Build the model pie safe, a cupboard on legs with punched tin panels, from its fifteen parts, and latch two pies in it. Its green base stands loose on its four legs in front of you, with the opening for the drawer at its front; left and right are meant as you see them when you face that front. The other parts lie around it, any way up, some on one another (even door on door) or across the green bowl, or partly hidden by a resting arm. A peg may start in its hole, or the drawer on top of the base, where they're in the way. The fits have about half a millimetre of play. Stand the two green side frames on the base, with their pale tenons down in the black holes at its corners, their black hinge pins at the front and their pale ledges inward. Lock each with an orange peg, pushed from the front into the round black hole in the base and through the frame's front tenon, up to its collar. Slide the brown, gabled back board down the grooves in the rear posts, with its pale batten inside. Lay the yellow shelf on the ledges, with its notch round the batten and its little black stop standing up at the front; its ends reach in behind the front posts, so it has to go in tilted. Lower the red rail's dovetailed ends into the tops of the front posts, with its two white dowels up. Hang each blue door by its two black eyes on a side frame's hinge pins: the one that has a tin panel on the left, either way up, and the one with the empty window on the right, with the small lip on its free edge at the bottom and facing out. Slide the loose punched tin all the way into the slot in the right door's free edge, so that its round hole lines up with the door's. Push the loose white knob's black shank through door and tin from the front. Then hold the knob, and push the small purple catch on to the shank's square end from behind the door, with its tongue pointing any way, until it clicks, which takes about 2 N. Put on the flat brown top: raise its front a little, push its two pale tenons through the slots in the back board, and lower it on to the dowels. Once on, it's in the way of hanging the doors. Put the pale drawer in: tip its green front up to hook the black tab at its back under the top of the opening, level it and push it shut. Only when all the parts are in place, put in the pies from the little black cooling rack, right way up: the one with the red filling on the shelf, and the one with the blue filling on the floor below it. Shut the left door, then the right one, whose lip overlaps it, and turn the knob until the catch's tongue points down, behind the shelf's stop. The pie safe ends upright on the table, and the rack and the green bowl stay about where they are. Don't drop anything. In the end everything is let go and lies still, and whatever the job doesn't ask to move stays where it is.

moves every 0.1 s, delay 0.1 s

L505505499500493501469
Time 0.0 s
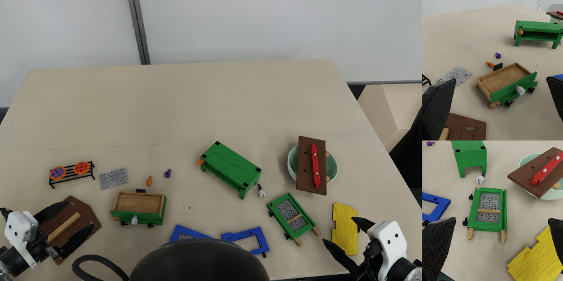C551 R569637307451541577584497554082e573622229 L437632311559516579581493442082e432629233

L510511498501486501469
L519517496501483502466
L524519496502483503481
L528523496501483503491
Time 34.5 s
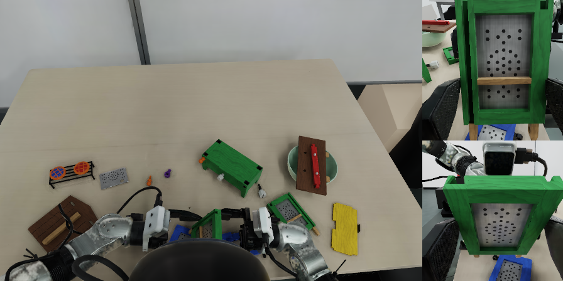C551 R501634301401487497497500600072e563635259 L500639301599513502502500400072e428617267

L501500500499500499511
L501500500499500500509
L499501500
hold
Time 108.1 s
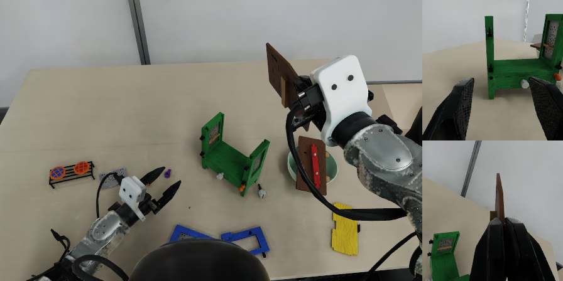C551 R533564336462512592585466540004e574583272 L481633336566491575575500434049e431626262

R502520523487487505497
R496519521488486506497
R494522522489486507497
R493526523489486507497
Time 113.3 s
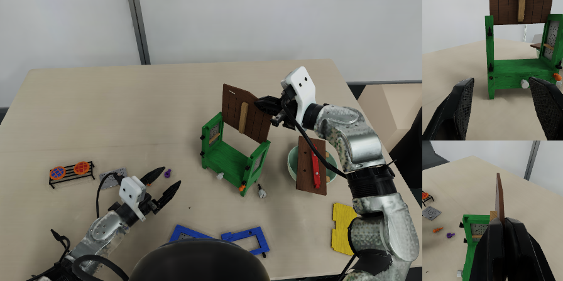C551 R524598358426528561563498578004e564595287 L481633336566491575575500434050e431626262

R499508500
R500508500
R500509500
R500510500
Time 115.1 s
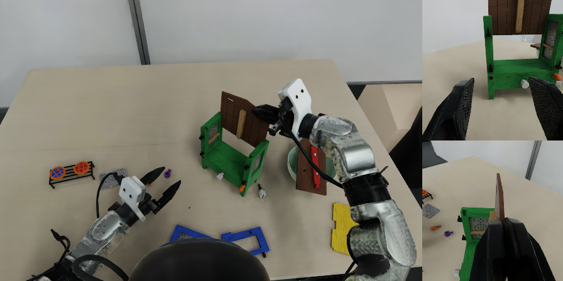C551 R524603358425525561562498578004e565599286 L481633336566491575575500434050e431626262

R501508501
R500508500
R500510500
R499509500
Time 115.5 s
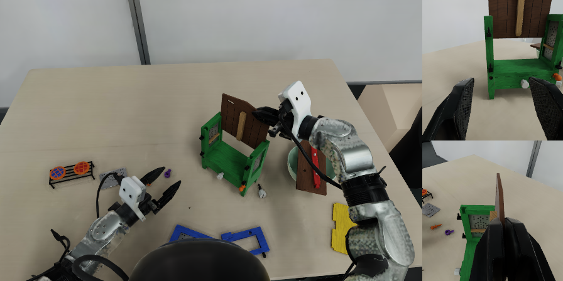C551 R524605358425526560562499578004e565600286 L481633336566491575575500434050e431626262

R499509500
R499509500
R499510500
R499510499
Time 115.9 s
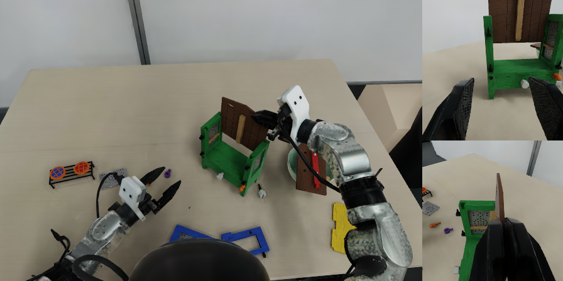C551 R524608359425525560562499578004e565601286 L481633336566491575575500434050e431626262

R500509499
R499509500
R499509500
R500510500
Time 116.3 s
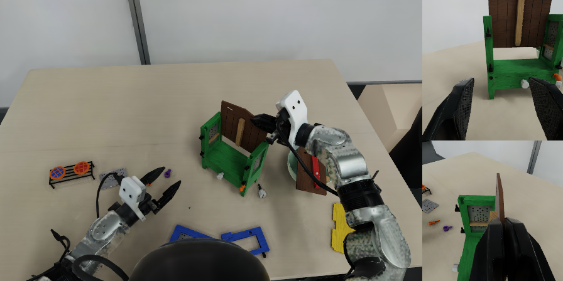C551 R524611358425526561562499578004e565603285 L481633336566491575575500434050e431626262

R500510500
R500509500
R500509500
R500510500
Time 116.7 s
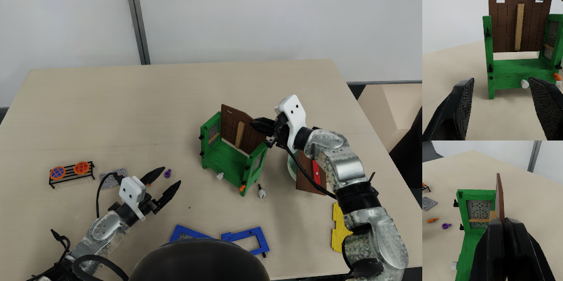C551 R524613358425526560562499578004e565604285 L481633336566491575575500434050e431626262

R499510500
R499510500
R500510500
R500510500
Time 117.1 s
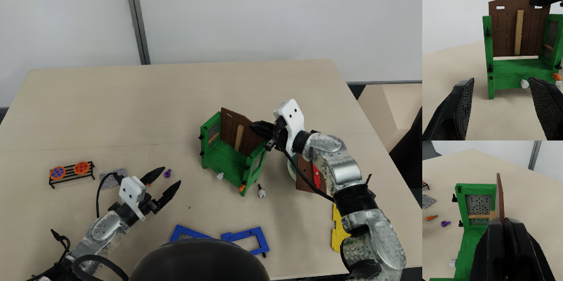C551 R524616359425526560562499578004e565606285 L481633336566491575575500434050e431626262

R499510500
R499507500
R500504500
R500503500
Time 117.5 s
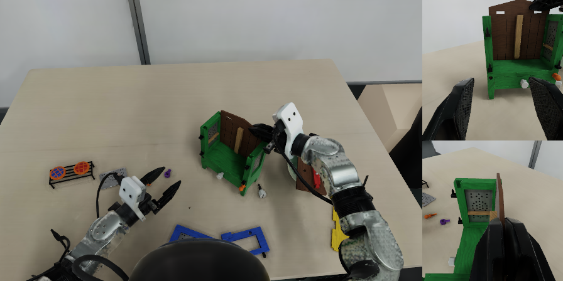C551 R524618359424525560562499578004e565607285 L481633336566491575575500434050e431626262

R500503499
R500503499
R499503500
R499502500
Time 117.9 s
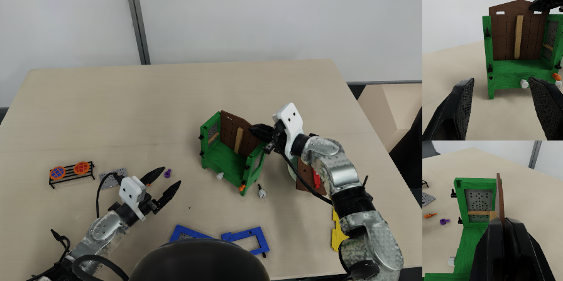C551 R524618359424525560562499578004e565607285 L481633336566491575575500434050e431626262

R500503500
R500502500
R500502500
R500501500
R500499500
R500499500500500500523
R500499500500500500523
R500498499501499500516
R501497499
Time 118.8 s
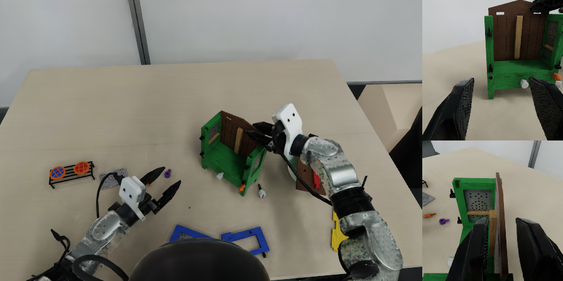C551 R524619359425525561563499578025e565607285 L481633336566491575575500434050e431626262

R501497499
R501498500
R501498500
R506494495
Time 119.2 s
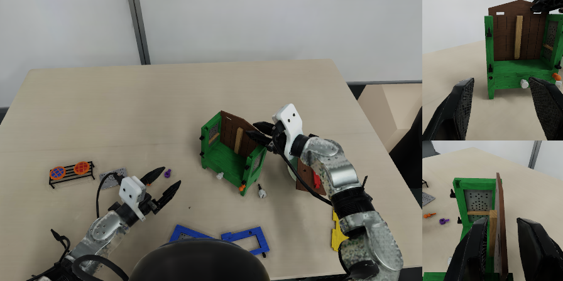C551 R524619359425525561562499578026e565607284 L481633336566491575575500434050e431626262

R512489491
R516485485499502501511
R517483482498503502511
R517489479497508502517
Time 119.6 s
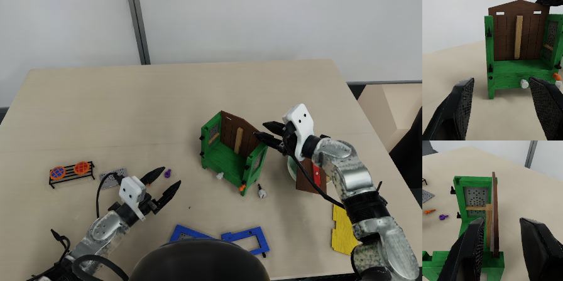C551 R530616355426527562564497577034e569605280 L481633336566491575575500434050e431626262

R516497478497513502512
R517505475496516501517
R517507474497516501512
R512503481498512502506
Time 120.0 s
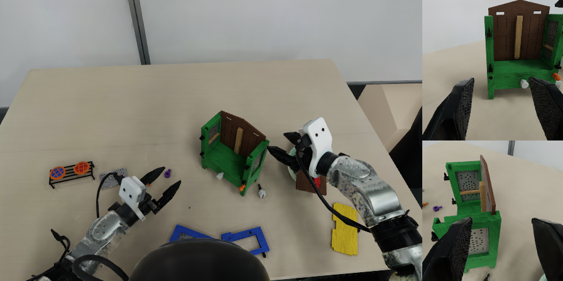C551 R539618347439532573577500564055e577603270 L481633336566491575575500434050e431626262

R512503481499511503512
R517507480499513502512
R518509480499513501506
R515506481501513501512
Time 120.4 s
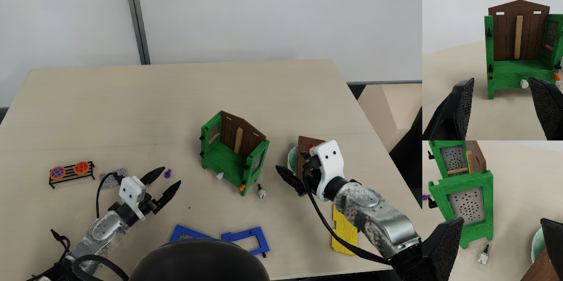C551 R546624339452536580586502551069e581599259 L481633336566491575575500434050e431626262

R519508480500514501512e503488476
R518509481500513501507e501489479
R518505484502513501500
R520507483502514500500
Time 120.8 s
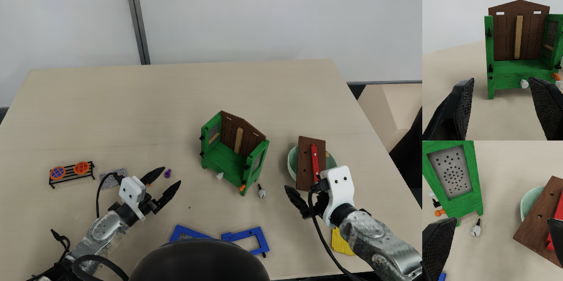C551 R553631330466540585593504536081e583595250 L481633336566491575575500434050e431626262

R521510482501514500500
R521510483501514500500
R522513481500514499500
R522517480498514498500
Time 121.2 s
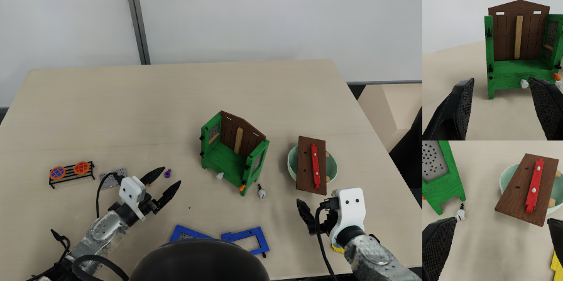C551 R561636323482542589598505518081e583594244 L481633336566491575575500434050e431626262

R523520479498514498500
R524523477497514498500
R523527476496514499500
R523528475495514498500
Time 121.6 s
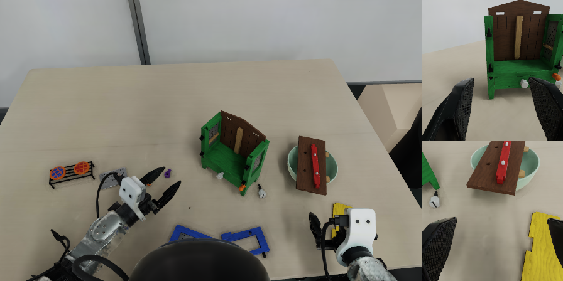C551 R569643316498543590600504500081e582598238 L481633336566491575575500434050e431626262

R522529476495514498500
R521527477495513498500
R515521482495509499500
R513519486495507499500
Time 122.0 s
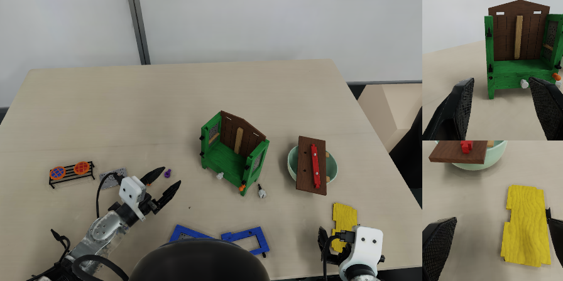C551 R576650310512546588599503485081e581602234 L481633336566491575575500434050e431626262

R512518488496506499500
R511518488496506499500e496512492
R509516488496505499500
R508514490496504499500
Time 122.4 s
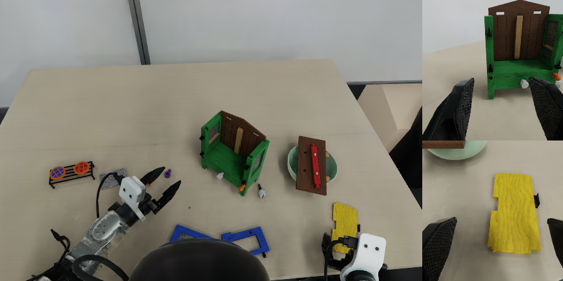C551 R579655308519548586597503477081e581605232 L481633336566491575575500434050e431626262

R507512491497503498500
R507513490496503499500
R506513490496503499500
R506512491497504499500
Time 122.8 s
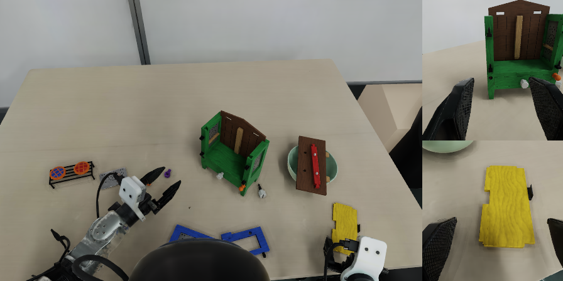C551 R581657307522548585597502474081e580608231 L481633336566491575575500434050e431626262

R504511491497503499500
R503508492497501499500
R502506493497500500500
R502506493
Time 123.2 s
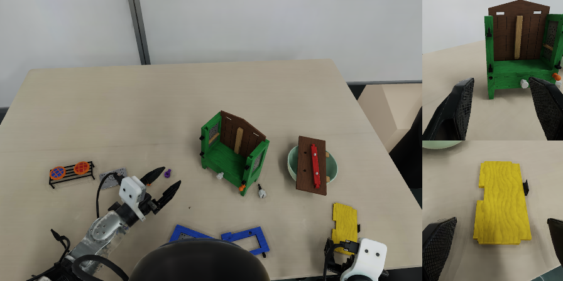C551 R582658307524549584596501471081e579609231 L481633336566491575575500434050e431626262

R502505494
R502505494
R501503496
R501503497
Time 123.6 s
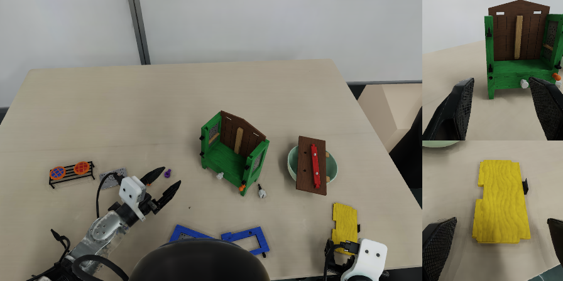C551 R582659306524549584596501472081e579609231 L481633336566491575575500434050e431626262

R500502498
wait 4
R501505505
R503508509499501500500
R504510510
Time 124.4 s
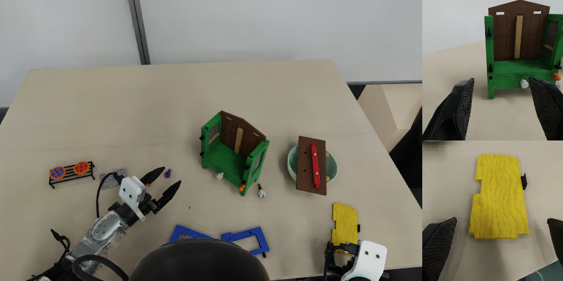C551 R583660306525550583596500471081e579609231 L481633336566491575575500434050e431626262

R503508504
R503507503
R503504505
R503504508
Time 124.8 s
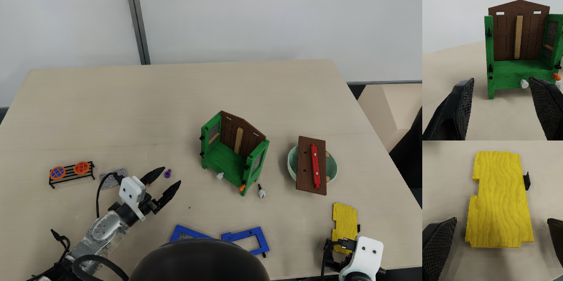C551 R584663308525551582596500471081e579612233 L481633336566491575575500434050e431626262

R503504507
R503505507
R502504506
R501503503
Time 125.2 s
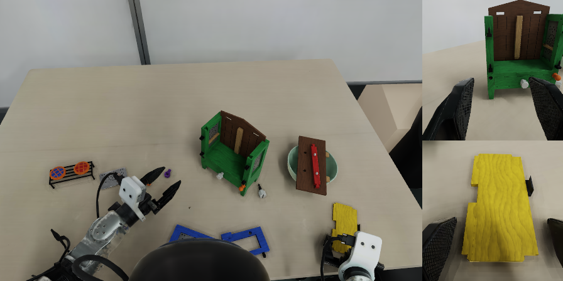C551 R585664311525551582596500470081e579614235 L481633336566491575575500434050e431626262

R500503500
R500503499499500500460
R500503499499500500460
R498503499499499501460
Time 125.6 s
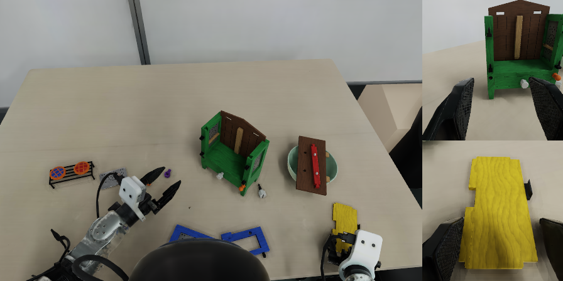C551 R585664312526550582595500470063e579615236 L481633336566491575575500434050e431626262

R498503499499499501460
R498503499499499501460
R498503499499500500460
R499503499
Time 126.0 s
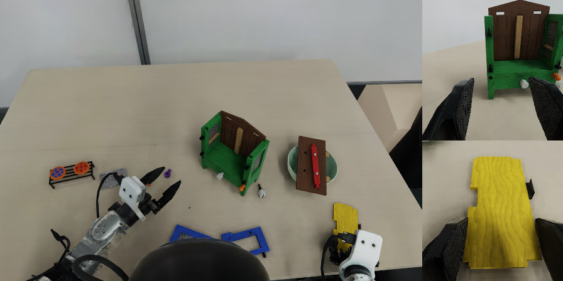C551 R585664312526550583595500470060e579615236 L481633336566491575575500434050e431626262

R499503499
R499503499
R499502499
R499502498
R499502498
R499502499
R499502499
R499491499501499499490 L500500500500500500489
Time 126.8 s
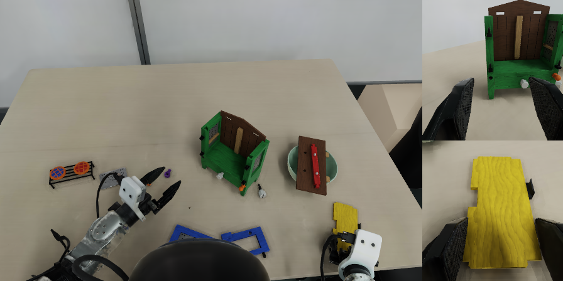C551 R585664312526550583595500470060e579614236 L481633336566491575575500434050e431626262

R499479499503498498490 L500500500500500500489
R498472501510494494490 L500500500500500500493
R499469505516491490490
R497468506519488487490
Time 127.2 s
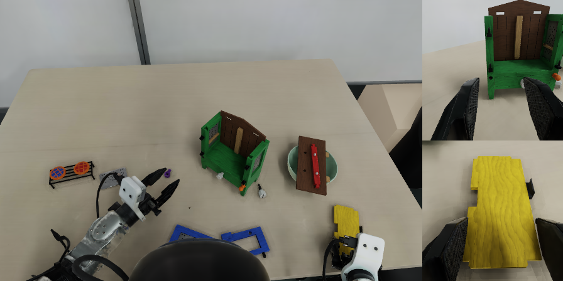C551 R585661310524548585597498474059e579612234 L481633336566491575575500434040e431626262

R498470503519488486490
R497472502518488486490
R496473501517489486490
R494473500516489486490
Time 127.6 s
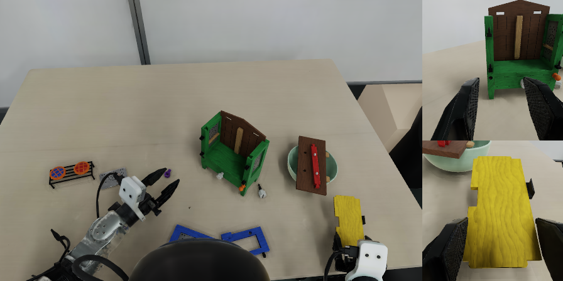C551 R583653310516527595598488487059e578613230 L481633336566491575575500434040e431626262

R493472498515489486490
R491471498516489485490
R490470497516489484490
R488469496516489484490
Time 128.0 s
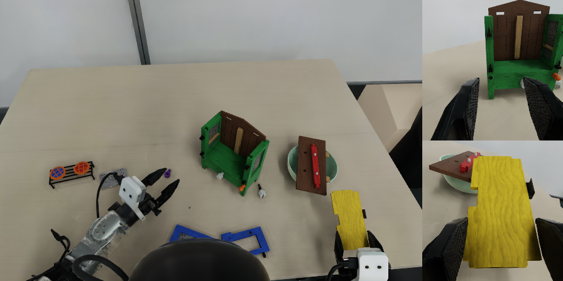C551 R581646309507510599596474496059e577614228 L481633336566491575575500434040e431626262

R486468496516488484490
R484467495516489483490
R482467494516490483490
R478465493515490482490
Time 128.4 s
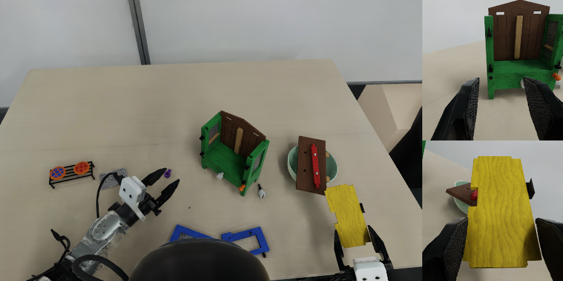C551 R576637308494493600590456502059e576615226 L481633336566491575575500434040e431626262

R475464493515491482490
R470462494514491483490e495496488
R467462494513492484490e494496488
R474470496510494487490
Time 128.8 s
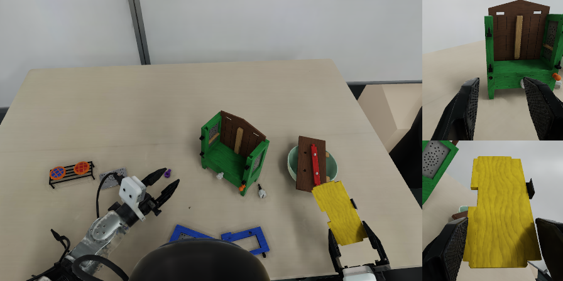C551 R568627305481481596578438503059e575613223 L481633336566491575575500434040e431626262

R471473497510493487490
R468474497510493488490
R469476496509494489490
R467479497510492487490
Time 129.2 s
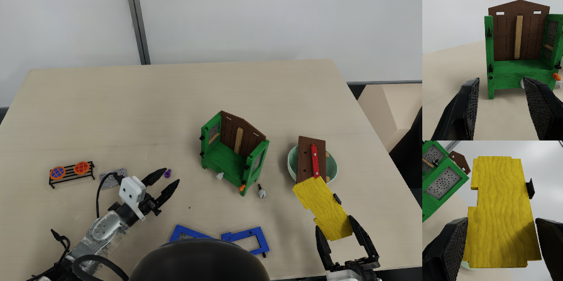C551 R558619303470476592567426502059e574612221 L481633336566491575575500434040e431626262

R464482498511490485490
R464486499511488483490
R467489499511487484490
R471492500511487483490
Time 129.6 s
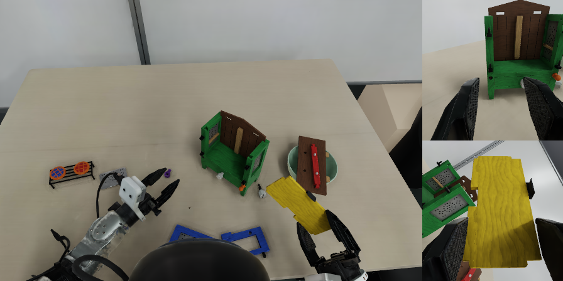C551 R546614303456472585552415499059e574613222 L481633336566491575575500434040e431626262

R473495500511486483490
R475498499510486483490
R478501499509487483490
R480502499508488483490
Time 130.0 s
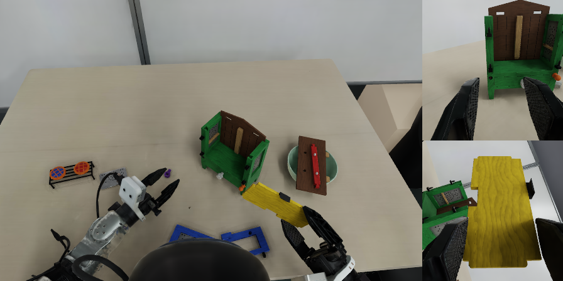C551 R538613304438474574533406494059e576614228 L481633336566491575575500434040e431626262

R482503500508488483490
R484503500508488483490
R485504500509489482490
R486504500509489482490e504500517
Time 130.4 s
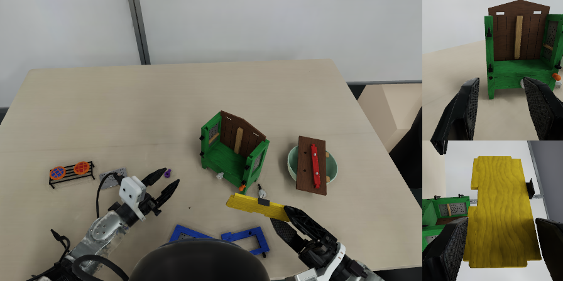C551 R532614305424482562513402487059e579614234 L481633336566491575575500434040e431626262

R486504500509489482490
R487505500508490482490
R488506500508490481490
R489506501509491481490
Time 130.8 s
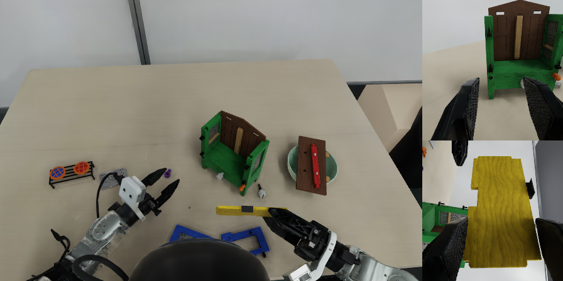C551 R527616305414494551493403476059e580613240 L481633336566491575575500434040e431626262

R489506501509491481490
R490506501509492481490
R490506501509492480490
R490506500509492480490
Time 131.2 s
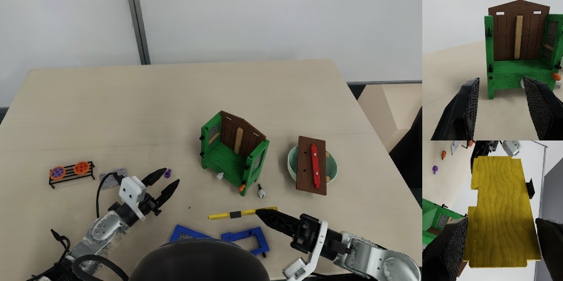C551 R524618306410509543474411464059e581611246 L481633336566491575575500434040e431626262

R490506500510492481490
R491506500510493481490
R491507501510494480490
R492507501510494480490
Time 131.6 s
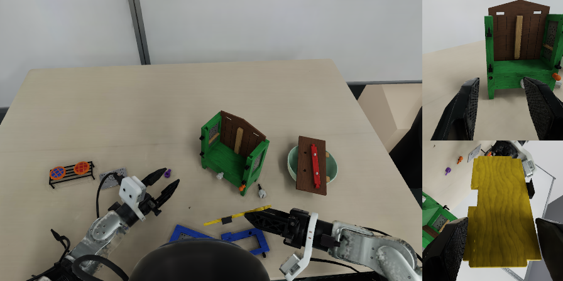C551 R520621307411526538457424451059e582608251 L481633336566491575575500434040e431626262

R493506501511495480490
R494506502511496480490 L506504487503500505488
R494506502511496481490 L513509474506501511488
R496504502507497487490 L513508476506502510493
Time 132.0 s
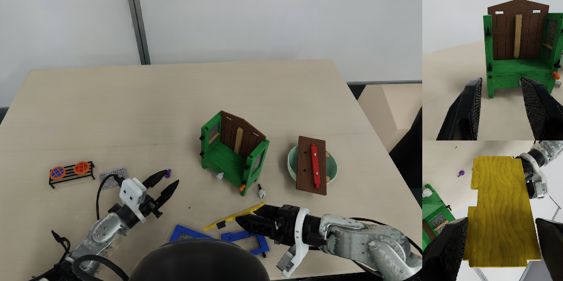C551 R518623308417541538444444439059e582605255 L482634333566492575575503434032e431626261

R497504501507498489490 L514507475506502509492
R497504501508499487490 L515509471506501509493
R497503502508498487490 L517510468506501509500
R497503502509498487490 L520510468506502509500
